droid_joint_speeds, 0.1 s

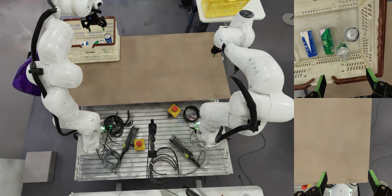R joints -5 -28 -6 -142 -2 115 -6, 394 -484 197, 0 0 -100, 0 -100 0, 87. L joints -8 7 0 -95 1 102 -9, 593 321 261, 0 0 -100, 1 -100 0, 87. Camera -258 13 1177, 36 0 -93, -5 -100 -2

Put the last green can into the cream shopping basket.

done
